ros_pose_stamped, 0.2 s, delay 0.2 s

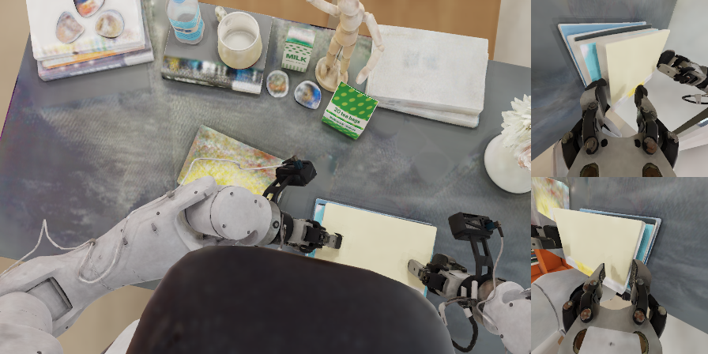R 222 -272 102, 26 46 -85, 11 -89 -45, 45. L 234 -92 106, -1 -73 -68, -1 -68 73, 46. Camera 185 7 1025, 15 3 -99, 19 -98 0
right_pose: {position: {x: 0.2215, y: -0.2723, z: 0.1017}, orientation: {x: -0.960, y: -0.023, z: -0.142, w: 0.239}}
right_gripper: {position: 0.0448}
left_pose: {position: {x: 0.2344, y: -0.0923, z: 0.1063}, orientation: {x: 0.917, y: -0.005, z: -0.002, w: 0.399}}
left_gripper: {position: 0.0455}

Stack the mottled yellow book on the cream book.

right_pose: {position: {x: 0.2178, y: -0.2645, z: 0.1037}, orientation: {x: -0.958, y: -0.022, z: -0.137, w: 0.251}}
right_gripper: {position: 0.0416}
left_pose: {position: {x: 0.2282, y: -0.1003, z: 0.1102}, orientation: {x: 0.914, y: -0.012, z: -0.007, w: 0.406}}
left_gripper: {position: 0.0417}
